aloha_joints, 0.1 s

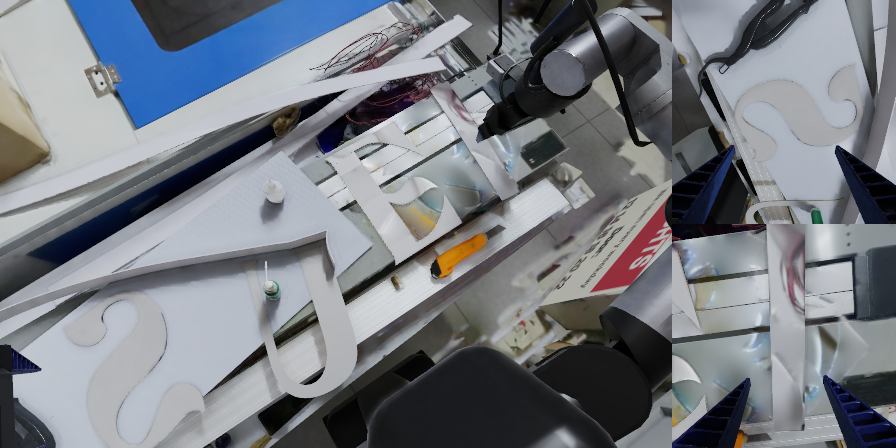R joints -87 -100 74 -82 -105 81 -78, 393 -485 84, 23 -2 -97, -10 -99 0, 76. L joints 15 139 23 -77 130 90 11, 363 425 206, 4 13 -99, 97 -26 0, 102. Camera 214 23 784, 25 -16 -95, -53 -85 0
[0.259, 2.422, 0.398, -1.350, 2.277, 1.574, 0.197, 0.98, -1.513, -1.741, 1.290, -1.436, -1.837, 1.409, -1.369, 0.73]

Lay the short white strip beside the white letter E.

[0.259, 2.422, 0.398, -1.350, 2.277, 1.574, 0.197, 0.99, -1.597, -1.916, 1.214, -1.674, -1.873, 1.455, -1.311, 0.88]
